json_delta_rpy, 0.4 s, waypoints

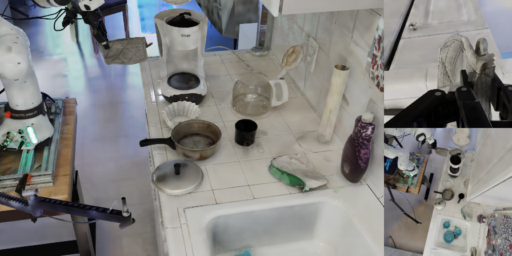R 291 290 145, 31 -3 -95, 12 99 0, 16. Camera 351 -1324 870, 14 80 -59, 98 -18 0

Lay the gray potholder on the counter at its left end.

{"arm": {"position": {"x": 53.2, "y": 35.6, "z": -23.6}, "rotation": {"roll": -0.1, "pitch": 0.6, "yaw": 0.6}, "grip": 0.01}}
